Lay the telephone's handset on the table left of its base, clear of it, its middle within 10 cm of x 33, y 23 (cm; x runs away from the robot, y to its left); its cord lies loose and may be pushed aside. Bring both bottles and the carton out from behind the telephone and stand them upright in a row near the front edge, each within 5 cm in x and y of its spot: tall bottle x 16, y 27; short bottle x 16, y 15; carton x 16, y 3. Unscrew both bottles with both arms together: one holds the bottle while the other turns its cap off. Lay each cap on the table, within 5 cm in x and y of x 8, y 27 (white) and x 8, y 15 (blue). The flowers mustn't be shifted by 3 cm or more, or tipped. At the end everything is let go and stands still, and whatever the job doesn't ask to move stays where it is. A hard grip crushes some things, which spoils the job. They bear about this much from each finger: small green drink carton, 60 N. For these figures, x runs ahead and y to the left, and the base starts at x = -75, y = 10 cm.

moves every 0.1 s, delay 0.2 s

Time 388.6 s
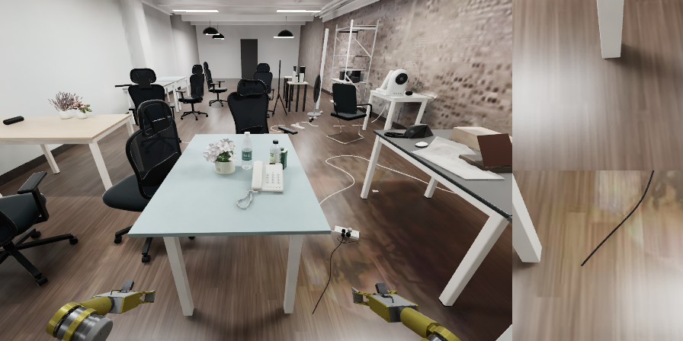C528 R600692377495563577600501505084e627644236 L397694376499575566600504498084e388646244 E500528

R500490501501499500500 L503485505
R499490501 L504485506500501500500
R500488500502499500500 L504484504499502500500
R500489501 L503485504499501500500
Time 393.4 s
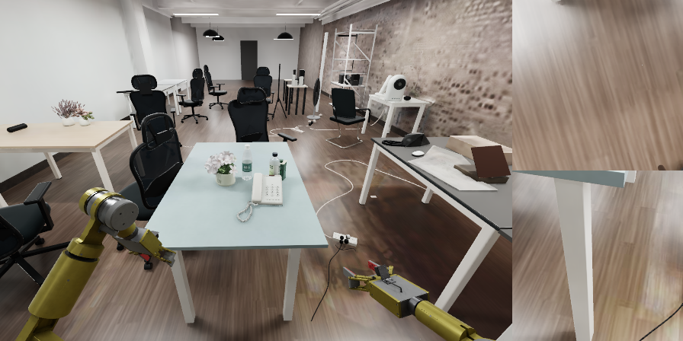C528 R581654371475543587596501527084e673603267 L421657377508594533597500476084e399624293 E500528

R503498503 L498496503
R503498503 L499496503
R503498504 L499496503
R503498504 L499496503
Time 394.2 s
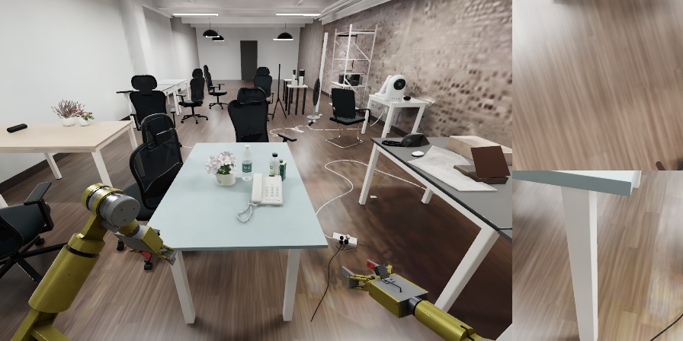C528 R580653375474542587596501528084e673602272 L422655381508594533597500476084e398621299 E500528

hold
B505499501
B510498503
B515497503
B518496503
B519495504
B518495504
B518495504
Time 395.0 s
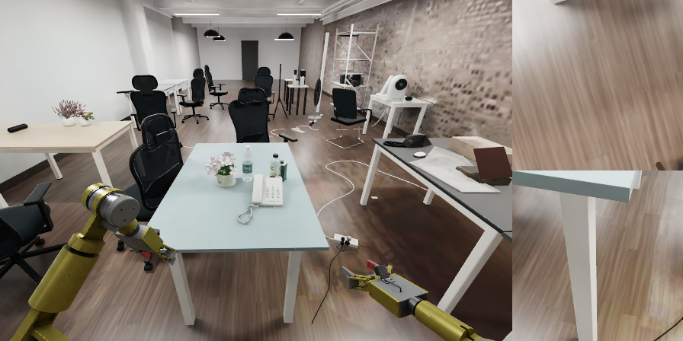C528 R586655374474542587596501528084e679604271 L427657380508594533597500476084e404623297 E500528

B518495504
B518495504
B519495504
B519495504
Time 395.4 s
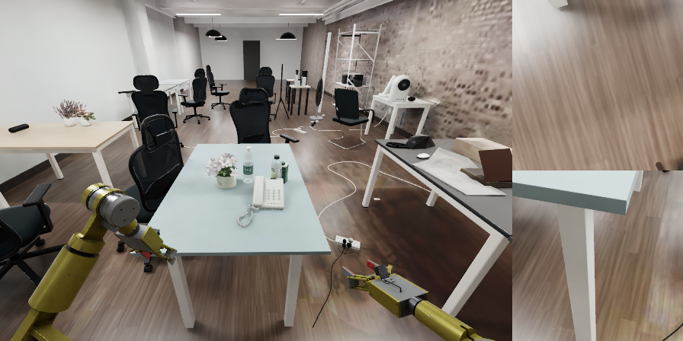C527 R579648374475542587596501527084e671597269 L421651381509594533597500475084e396617299 E500528

B519495504
B518495504
B518495504
B518495503
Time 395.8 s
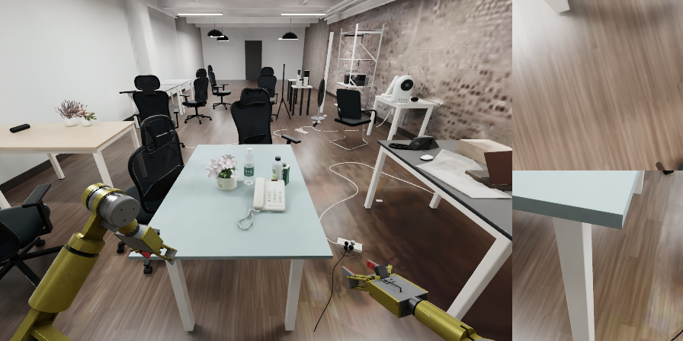C528 R578653373475542587596501527084e670602269 L420656380509594533597500475084e395622298 E500528

B518494503
B519494504
B519495504
B519495504
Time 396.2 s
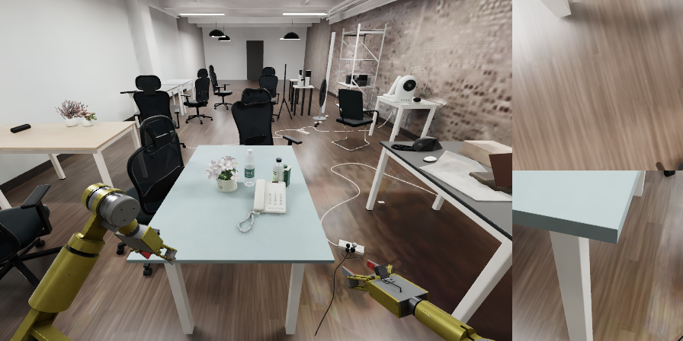C528 R578654373476542587596501526084e669603268 L420657381509594532597500474084e395623299 E500528

B519495504
B518495504
B518495504
B518495504
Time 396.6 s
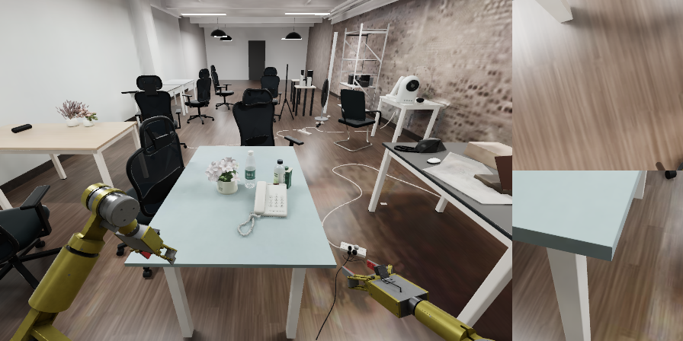C528 R577656371475542587596501527084e669605266 L419658379509594532597500474084e394624297 E500528

B518495503
B519495503
B519495504
B519495504
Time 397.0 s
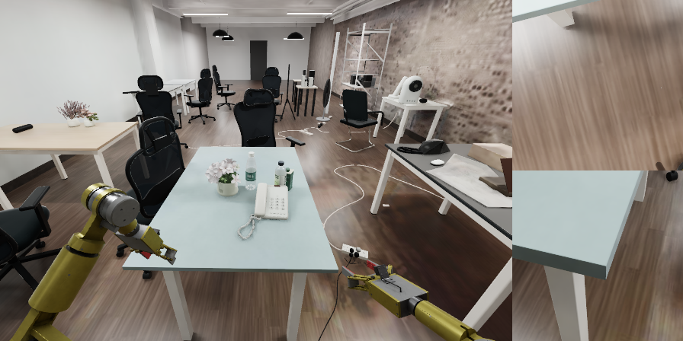C528 R580653374474542587596501528084e673602271 L422655380508594533597500475084e398621298 E500528

B518495504
B518495504
B518495504
B518495504
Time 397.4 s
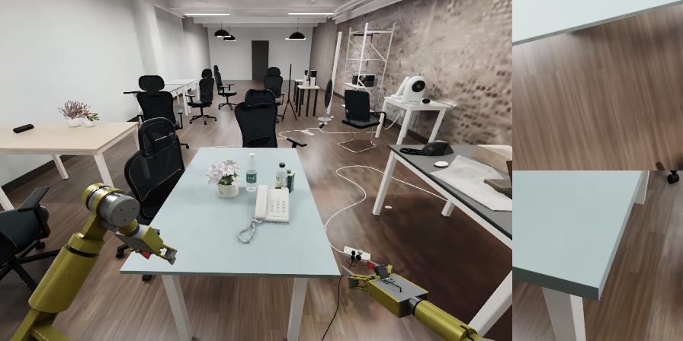C528 R573653375475542587596501527084e665602270 L415656382509594533597500475084e391622300 E500528

B518495504
B519495504
B519495503
B519495503
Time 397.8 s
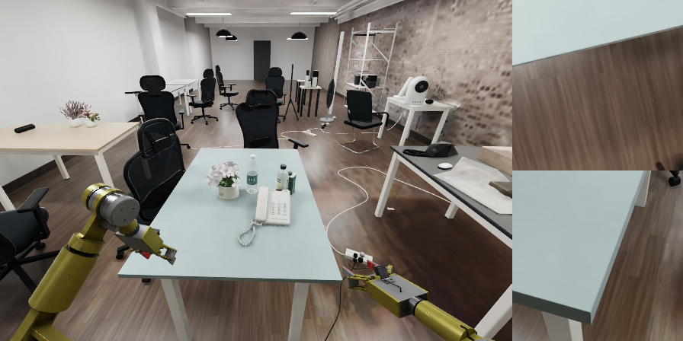C528 R577653374474542587596501528084e670603270 L419656380508594533597500475084e395622298 E500528

B518494504
B518494504
B518495504
B518495504
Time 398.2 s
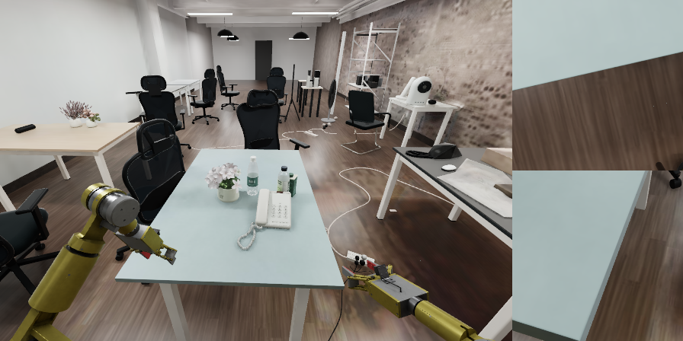C528 R576651374474542587596501528084e668601270 L418654381508594533597500475084e394620298 E500528

B519495504
B519495504
B519495504
B518495503
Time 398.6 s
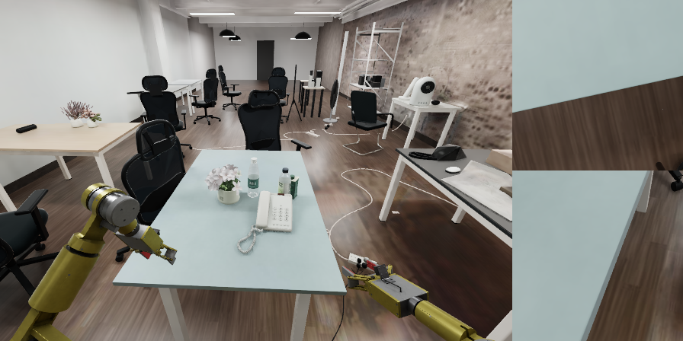C528 R578654374474542587596501529084e672604271 L420657379508594533597500476084e397623296 E500528

B518495503
B518495504
B518495504
B519495504
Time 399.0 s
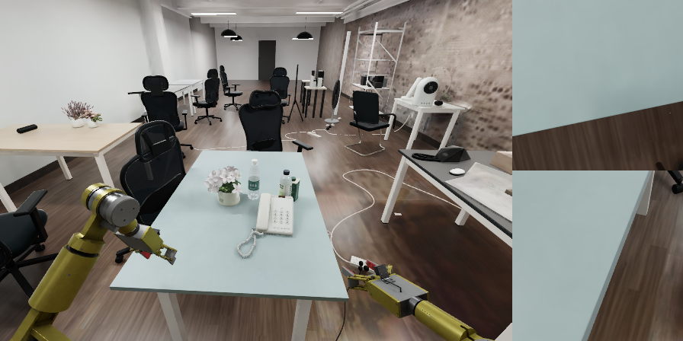C528 R581650371474542587596501528084e674599267 L423653377508594533597500475084e399619295 E500528

B518495504
B518495504
B518495504
B518494504
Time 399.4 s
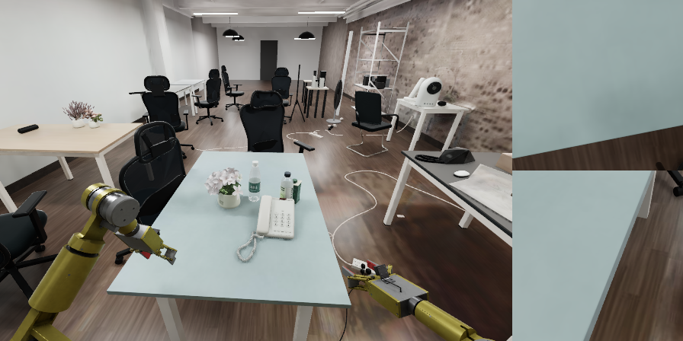C528 R579652375474542587596501528084e673602272 L421655380508594533597500476084e398621297 E500528

B519494504
B519494504
B519495504
B519495503
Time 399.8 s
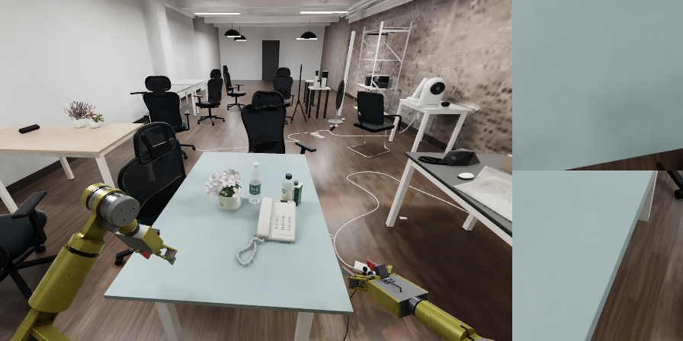C529 R579655375475542587596501527084e671604271 L421657382509594533597500475084e396623300 E500528

B518495503
B518495503
B518495504
B518495504
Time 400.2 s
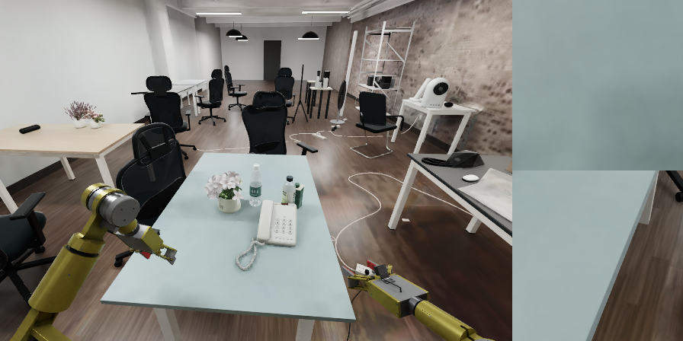C528 R579653375474542587596501529084e672602272 L420655380508594533597500476084e397622297 E500528

B518495504
B518495504
B518495504
B519495504
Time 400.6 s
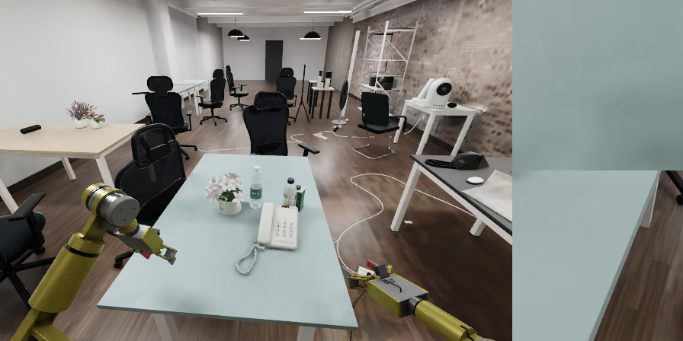C528 R579655376475542587596501527084e671605272 L421658384509594533597500475084e397624301 E500528

B519495504
B519495504
B518495504
B518495504
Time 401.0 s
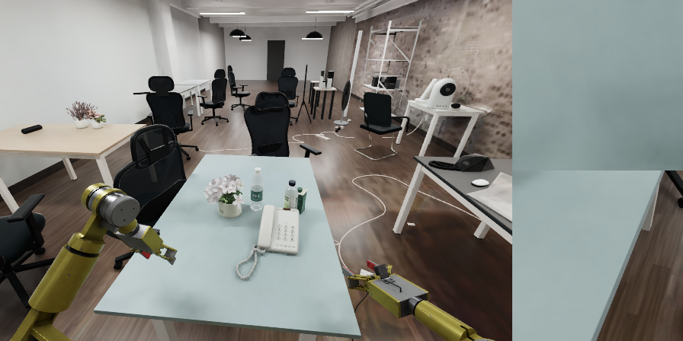C528 R581652375474542587596501528084e673601271 L423654381508594533597500475084e399621298 E500528

B518495503
B518494503
B518494504
B518494504
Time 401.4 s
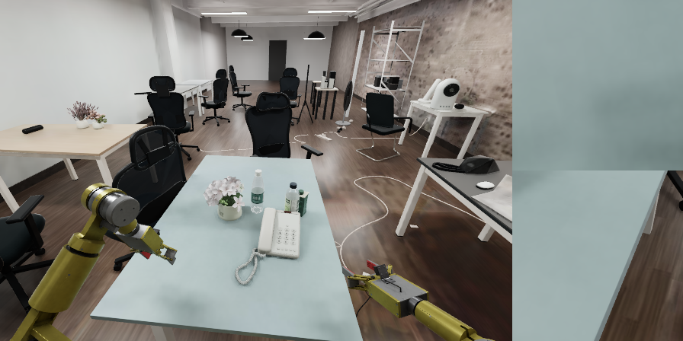C528 R579652375474542587596501528084e672601271 L420654380508594533597500476084e397620297 E500528

B519495504
B519495504
B519495504
B518495504
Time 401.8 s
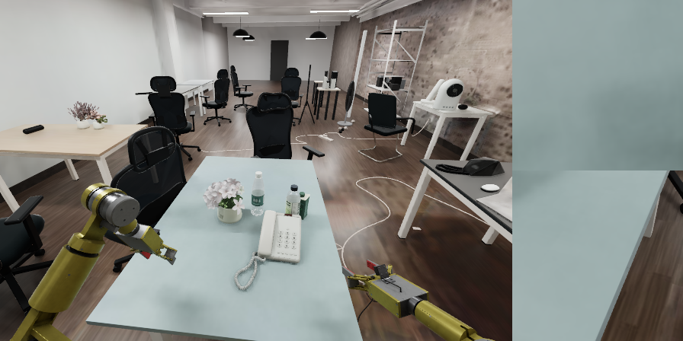C528 R578653374475542587596501527084e670602270 L420655381508594533597500475084e396622298 E500528

B518495503
B518495503
B518495504
B518495504
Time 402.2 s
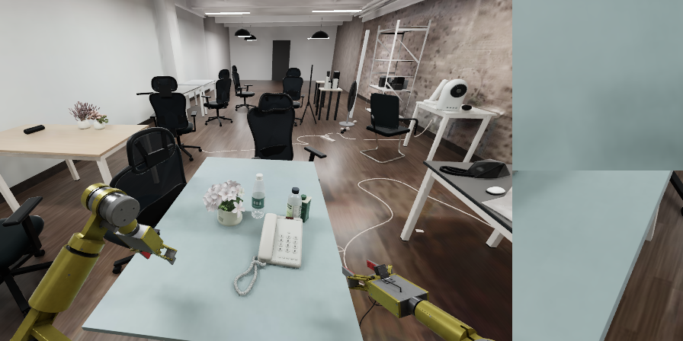C529 R577657370474542587596501529084e671606267 L419659375508594533597500476084e396626292 E500528

B518495504
B518495504
B518495504
B519495504
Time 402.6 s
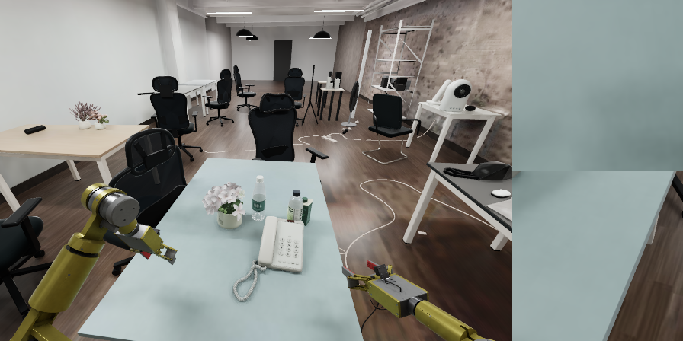C528 R577655371475542587596501527084e668605267 L419658379509594533597500474084e394624297 E500528

B519494504
B519494504
B518494504
B518495504
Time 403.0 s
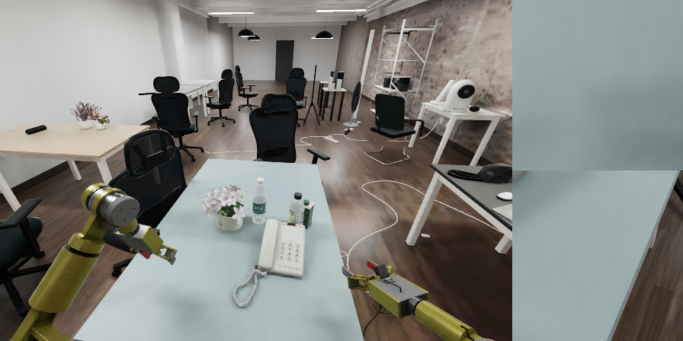C527 R580652373475542587596501527084e672601269 L422654380508594533597500475084e397620297 E500528

B518495504
B518495503
B518495504
B518495503
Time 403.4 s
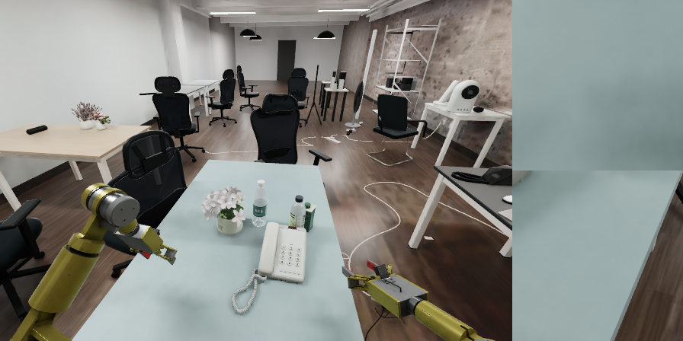C528 R577653376475542587596501527084e669603271 L419656384509594533597500474084e394622301 E500528

B518495504
B519495504
B519495504
B519495504
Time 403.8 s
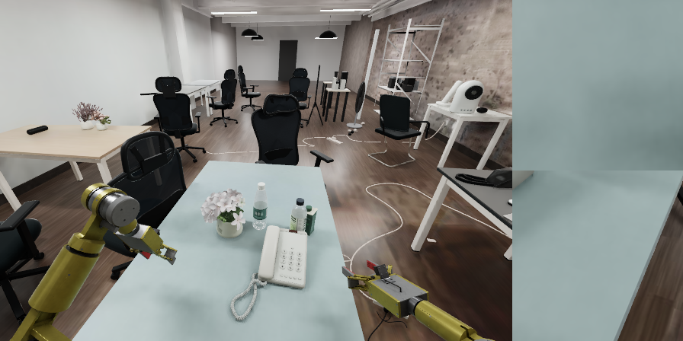C528 R578651375475542587596501527084e670601270 L420654382509594533597500474084e395620300 E500528

B518495504
B518494504
B518494504
B518494504
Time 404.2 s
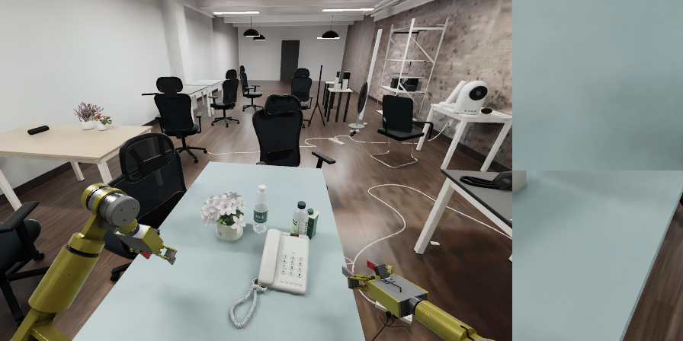C528 R575654373475542587596501527084e667604269 L417657381509594533597500475084e392623298 E500528

B518495504
B518495503
B518495503
B514496503
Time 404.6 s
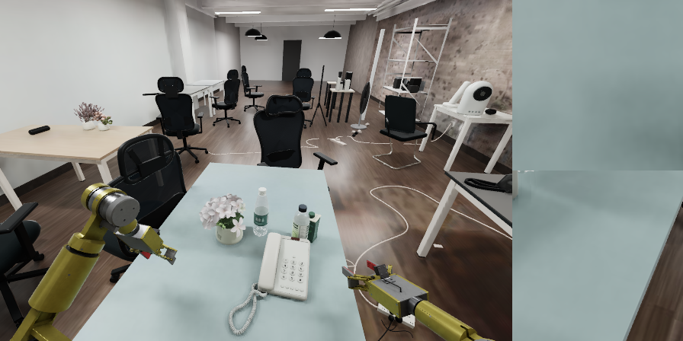C528 R579653375474542587596501528084e671602271 L420655381508594533597500475084e397621298 E500528

B509497502
hold
hold
hold
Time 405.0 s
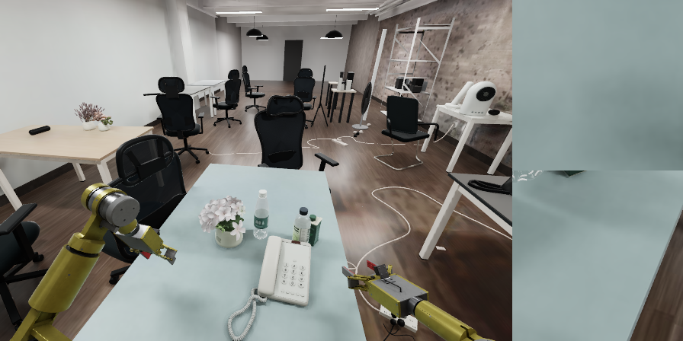C527 R579652375474542587596501528084e672601271 L421654381508594533597500475084e397621298 E500529

hold
E500609
E500609
E500563
E500515
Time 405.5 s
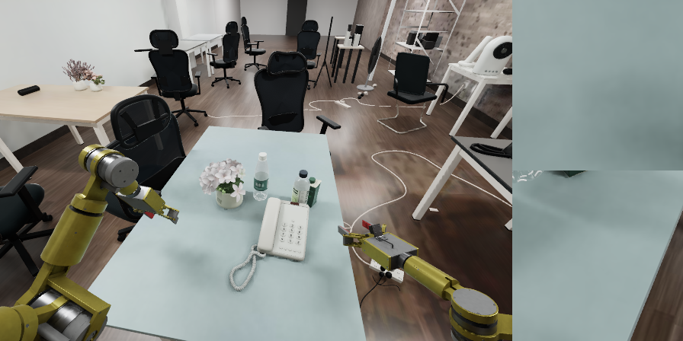C537 R578651373475542587596501527084e670601269 L420654380508594533597500475084e395620297 E500539

hold
hold
L507498501e501499501
L525496506502500499500e506496504
L548493512504501497500e512493507
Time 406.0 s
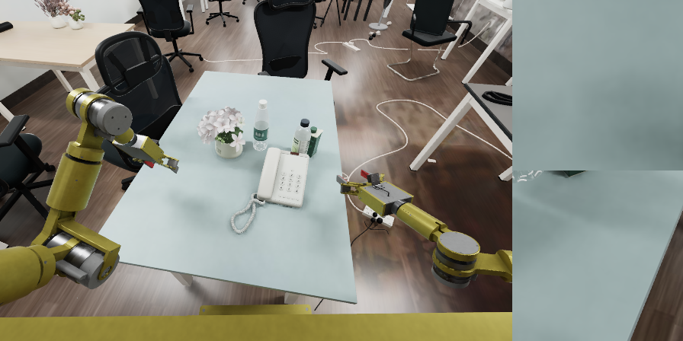C549 R580646373475542587596501527084e673595269 L422648380508594533597500475084e399614298 E500550

L569491512504501496500e518489510
L584488510505500495500e522485513
L594486505506501494500e525482513
L598487497506502494500e527481512
